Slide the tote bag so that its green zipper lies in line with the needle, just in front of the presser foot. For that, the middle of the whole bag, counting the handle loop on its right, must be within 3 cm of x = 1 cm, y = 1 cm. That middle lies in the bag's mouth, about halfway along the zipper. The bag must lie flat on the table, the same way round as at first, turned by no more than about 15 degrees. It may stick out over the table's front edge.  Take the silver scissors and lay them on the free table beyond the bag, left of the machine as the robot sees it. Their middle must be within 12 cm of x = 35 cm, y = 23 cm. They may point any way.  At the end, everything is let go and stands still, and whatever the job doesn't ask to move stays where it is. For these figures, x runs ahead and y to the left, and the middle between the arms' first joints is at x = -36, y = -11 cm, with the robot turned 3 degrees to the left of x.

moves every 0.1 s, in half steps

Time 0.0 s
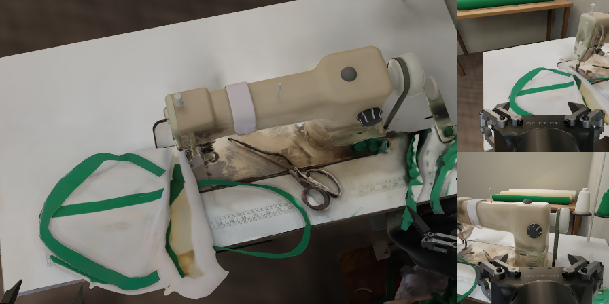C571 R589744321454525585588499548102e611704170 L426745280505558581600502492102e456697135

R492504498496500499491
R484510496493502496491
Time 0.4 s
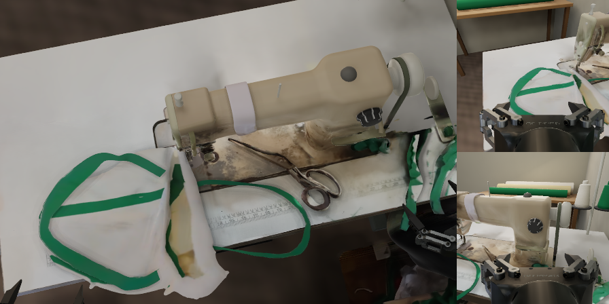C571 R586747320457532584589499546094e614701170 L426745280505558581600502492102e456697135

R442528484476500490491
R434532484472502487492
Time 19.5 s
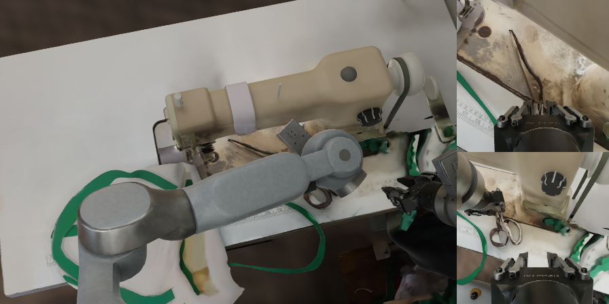C571 R577761327476588541587500550033e664655253 L534790344490595529571486569026e459697288

L499482496
L498478491
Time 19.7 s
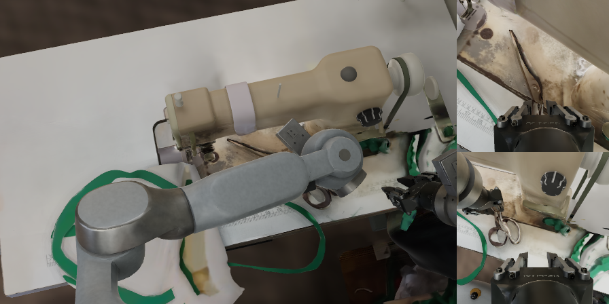C571 R577761327476588541587500550033e664655253 L533789344490595529571487569026e458696288

L501482494
L504490499e499486506
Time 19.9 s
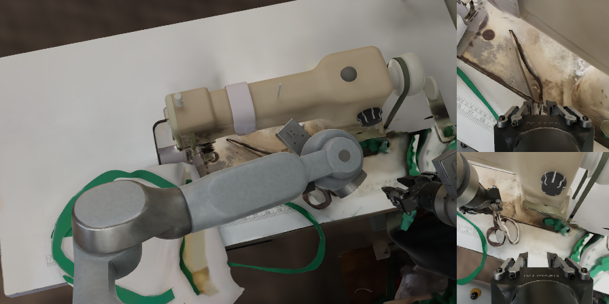C571 R577761327476588541587500550033e664655253 L533788343490595529571487569026e458696288

L504496499e501488506
L501498502
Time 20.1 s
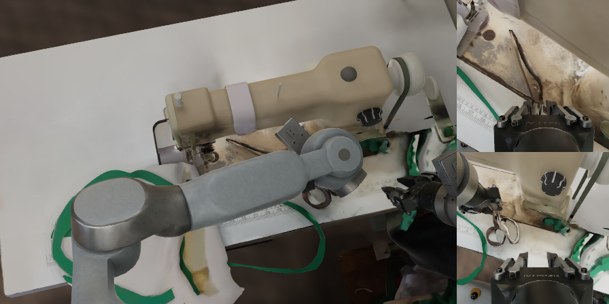C571 R577761327476588541587500550033e664655253 L533787343490595529571487569026e457695289

L504498499
L504498499
L504498499
hold
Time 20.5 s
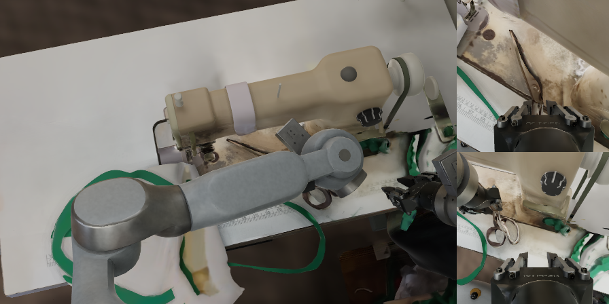C571 R577761327476588541587500550033e664655253 L533787343490595529571486569026e457694289

hold
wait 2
L499490494
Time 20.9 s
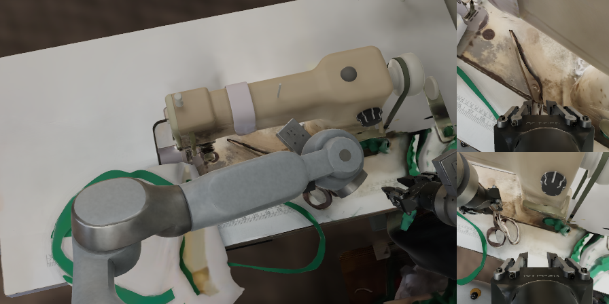C571 R577761327476588541587500550033e664655253 L533787343491595529571486569026e457694289

L497480487
L492466473503500497490
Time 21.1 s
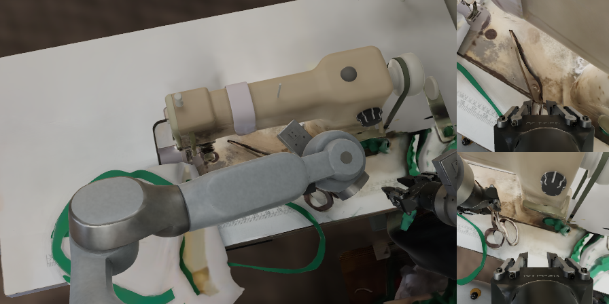C571 R577761327476588541587500550033e664655253 L533785341491595529571486569026e456693289

L487458462
L480454439503502497490
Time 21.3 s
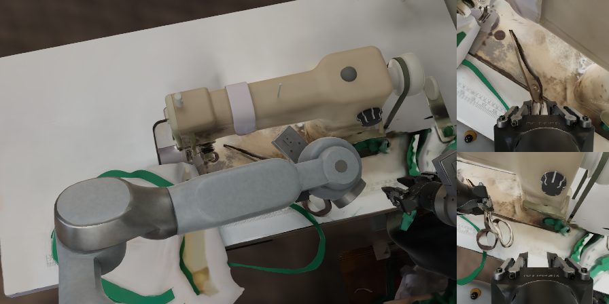C571 R577761327476588541587500550033e664655253 L531780337492595530571484569026e451692289

L475450426505502495490
L459462416505502495490
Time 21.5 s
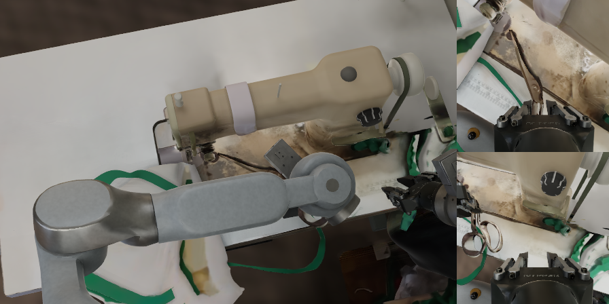C571 R577761327476588541587500550033e664655253 L528776330493595532570482569026e444690287

L453472414503504495490
L437480421501502496490e420476474
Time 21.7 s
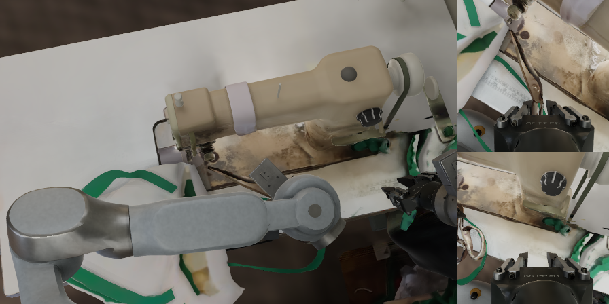C571 R577761327476588541587500550033e664655253 L522773321495594533570480569026e436689285

L430480431503498497490e421472470
L419482445502496499490
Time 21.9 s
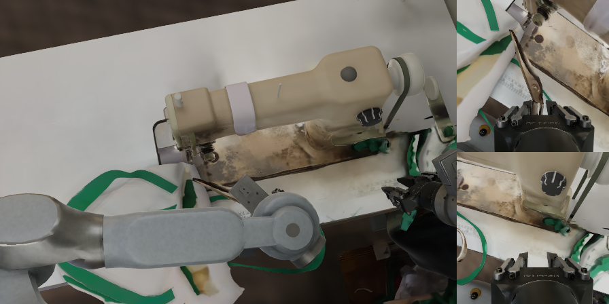C571 R577761327476588541587500550033e664655253 L515771315495594534569479570026e428686282

L415486452500494500490
L409486469500490500490
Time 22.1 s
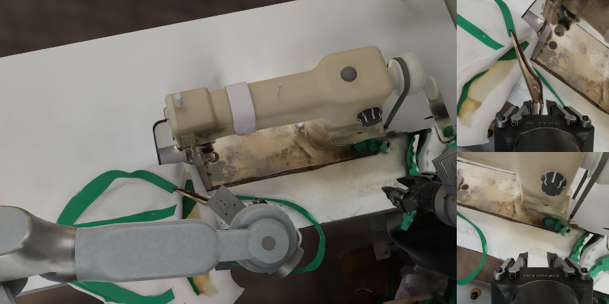C571 R577761327476588541587500550033e664655253 L506770312494594533567479572026e420684277

L405488476500488502490
L401490486500486502490
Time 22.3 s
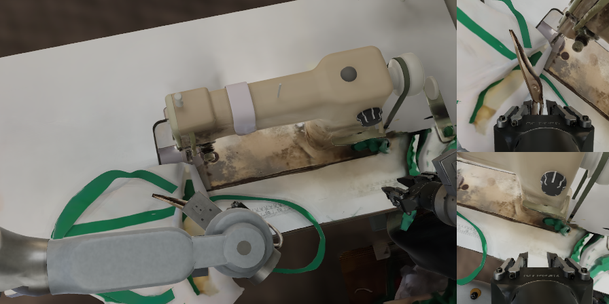C571 R577761327476588541587500550033e664655253 L496769310492594533563479575026e413682271

L402492490498486501490
L402494496498486501490
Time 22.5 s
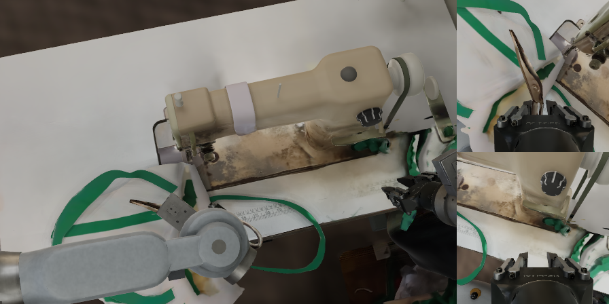C571 R577761327476588541587500550033e664655253 L486768309490594532560480578026e406680264

L402494505500484500490
L401496510498484500490
